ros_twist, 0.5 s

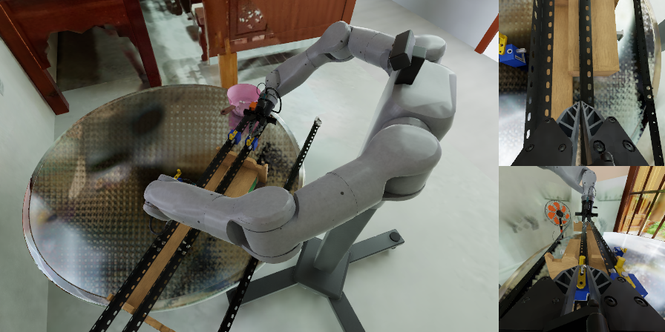R 446 -77 146, 1 95 -31, 100 0 4, 11. L 461 317 107, 0 -31 -95, -100 1 0, 2. Camera 120 640 940, 26 -56 -78, -91 -42 0

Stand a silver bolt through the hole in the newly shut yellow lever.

right_twist: {linear: {x: 0.000, y: 0.002, z: -0.005}, angular: {x: 0.00, y: 0.00, z: 0.00}}
right_gripper: {position: 0.000}
left_twist: {linear: {x: 0.000, y: 0.000, z: 0.000}, angular: {x: 0.00, y: 0.00, z: 0.00}}
left_gripper: {position: 0.000}
